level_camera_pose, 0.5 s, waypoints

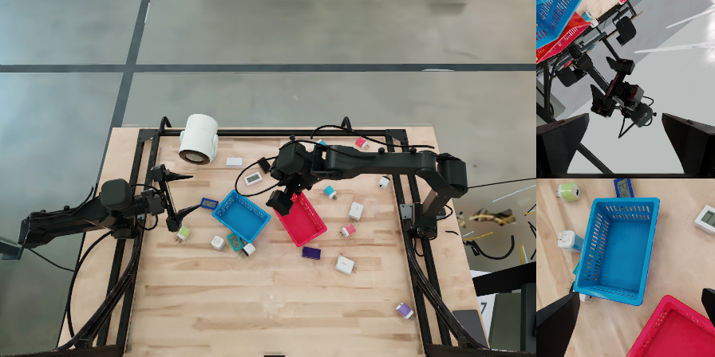R 23 851 351, -59 81 -3, 39 32 86, 80. L -207 826 347, 97 -4 24, -22 -58 79, 80. Camera 1027, 0 91 43, 100 0 0
R506713338441581497539532586080 L448706337597496524478442579080

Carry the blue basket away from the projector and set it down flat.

R495737342464593493559529575080
